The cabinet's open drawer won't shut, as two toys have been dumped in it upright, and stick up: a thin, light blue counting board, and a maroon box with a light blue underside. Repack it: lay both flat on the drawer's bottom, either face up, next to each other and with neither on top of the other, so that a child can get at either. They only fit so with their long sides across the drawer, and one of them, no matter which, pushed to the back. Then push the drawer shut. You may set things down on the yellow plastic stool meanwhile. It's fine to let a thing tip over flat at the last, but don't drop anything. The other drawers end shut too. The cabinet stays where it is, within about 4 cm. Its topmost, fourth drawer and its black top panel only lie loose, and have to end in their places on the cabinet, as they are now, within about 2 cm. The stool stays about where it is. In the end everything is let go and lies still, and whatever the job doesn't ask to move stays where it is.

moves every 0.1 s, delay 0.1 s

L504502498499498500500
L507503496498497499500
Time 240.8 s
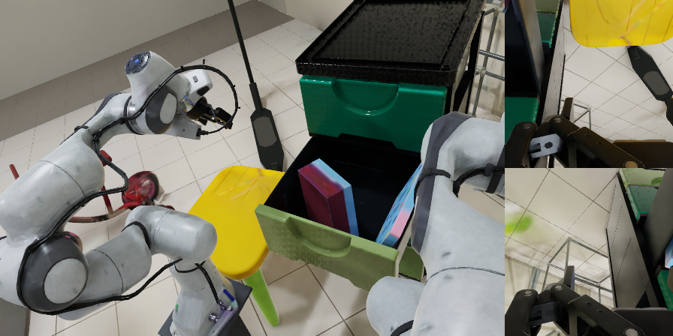C540 R595654384521589540413498550088e509606262 L439647473524587543413499550089e377608335

L517508490496492498500
L527511485494488498500
L540517477490482496500
L548521472488478496500
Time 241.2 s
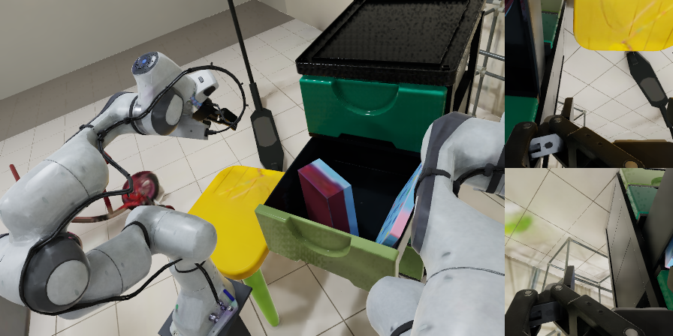C540 R595654384521589540413498550088e509606262 L445650470521588542409503541089e379606335

L554524469486475495500
L556526468485474495500
L558525467485473495500
L559523467484472494500
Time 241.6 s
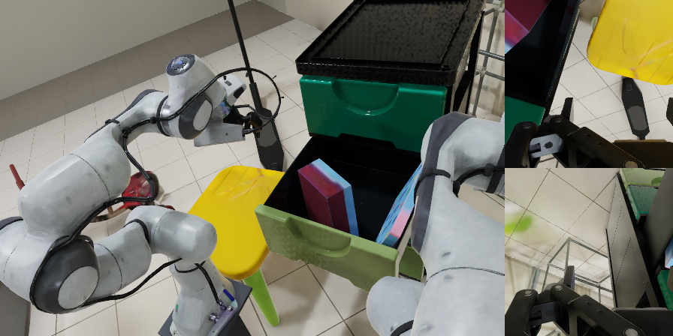C540 R595654384521589540413498550088e509606262 L460658460516592535402511515089e385603336

L561522467484472494500
L562523467483471494500
L563525468483472494500
L564528469483472494500
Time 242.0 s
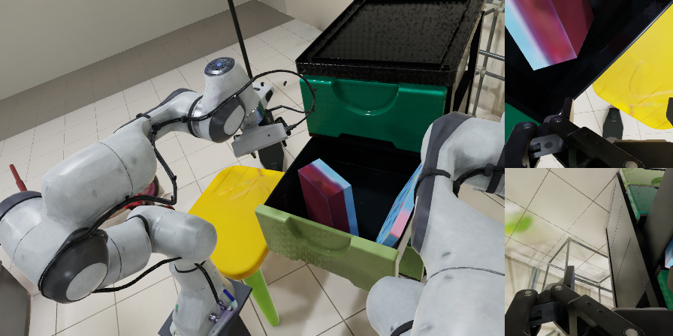C540 R595654384521589540413498550088e509606262 L478666449513596525403517484089e393597341

L559530474485477495500
L554532479488481496500
L545530487491487497500
L538528492494490497500
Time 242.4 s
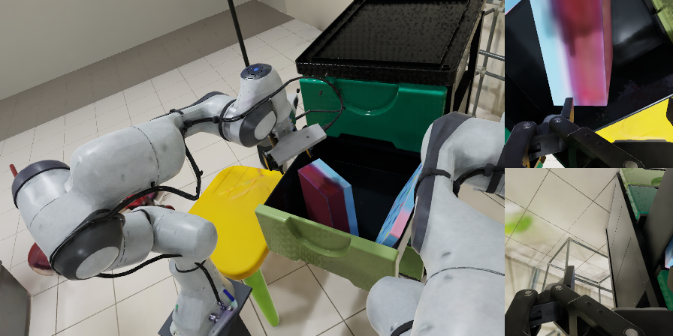C540 R595654384521589540413498550088e509606262 L493676441511598516409517462089e401591348

L529521496496494497500
L522515498497496497500
L514507499498498498500
L509501499498498498500
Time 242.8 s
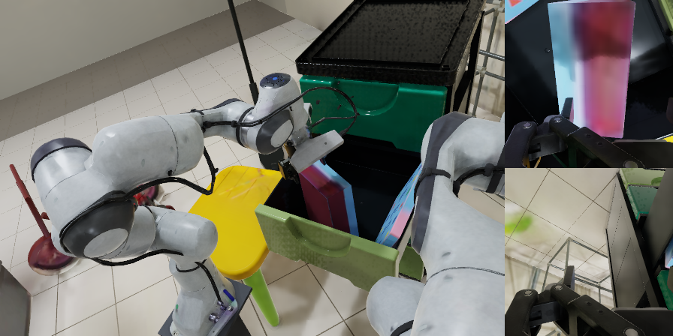C540 R595654384521589540413498550088e509606262 L499683439511598514411516458089e406587353

L507497500
L506496500
L506496500
L505497499
L505497499
L505497499
L505497499
L505497499
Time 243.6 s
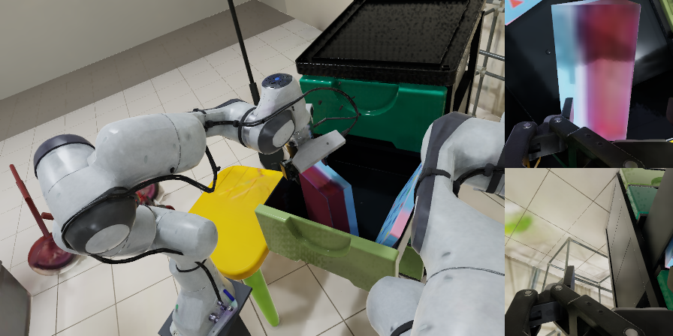C540 R595654384521589540413498550088e509606262 L500683439512598513411516457088e406587354

L504498500
L502498500
hold
hold
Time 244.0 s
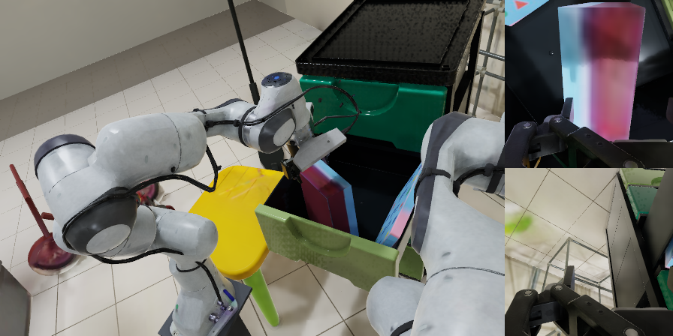C540 R595654384521589540413498550088e509606262 L501683440513598513412517457088e407587354

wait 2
L503504501500501500500
L506507503500502500500
L510513505
L513517507500503500500
L514519508
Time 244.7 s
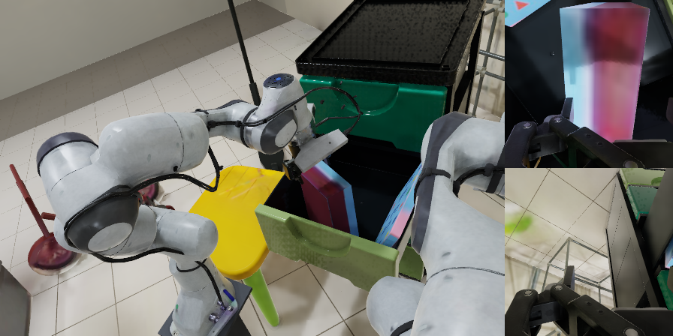C540 R595654384521589540413498550088e509606262 L502685440513598513411518457088e409586356

L513520509
L512519509
L510519509500501502500
L505517507499501505500
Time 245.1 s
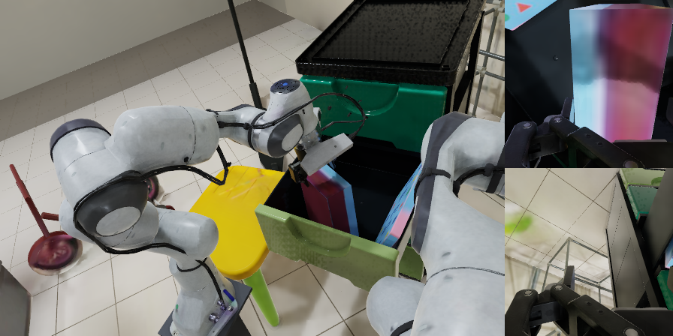C540 R595654384521589540413498550088e509606262 L506690441514598512411517458088e413584362

L501516505497501509500
L499514504497501512500
L497513503496501513500
L498511503496501511500
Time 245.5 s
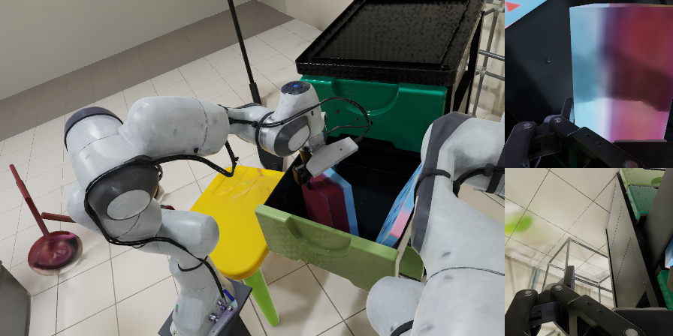C540 R595654384521589540413498550088e509606262 L506695442505600508410508457088e417583368

L498509503497501509500
L497505503498501507500
L497503503500501505500
L497501503501501504500
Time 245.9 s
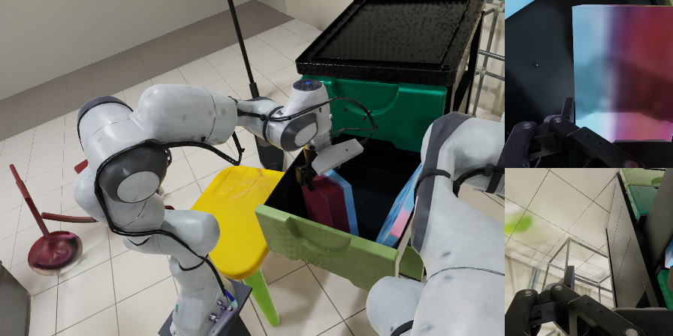C540 R595654384521589540413498550088e509606262 L506697442500600504410502456088e420582373

L496500503502502503500
L495500503502502503500
L495500503502502503500
L495500503502502503460
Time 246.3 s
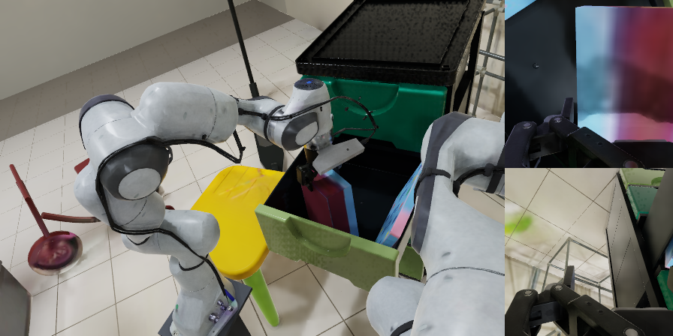C540 R595654384521589540413498550088e509606262 L507697442500600504410502456088e420582374

L495500503502502503460
L496500503502501503460
L497500502501500502460
L497500501501500502460
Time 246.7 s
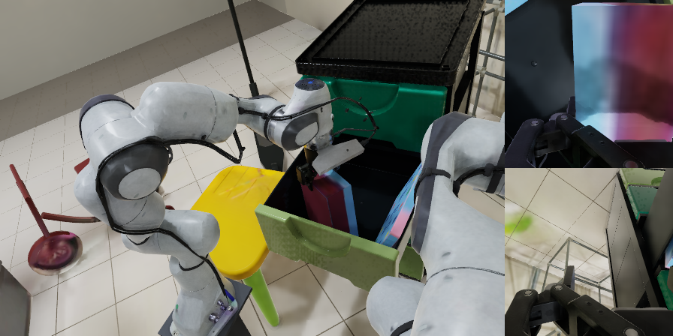C540 R595654384521589540413498550088e509606262 L506697442499600505410501457081e420582374

L497500501500500501460
L497500501
L497500501
L497500501
L497500501
L497500501
L497500501
L498500501
L498500500
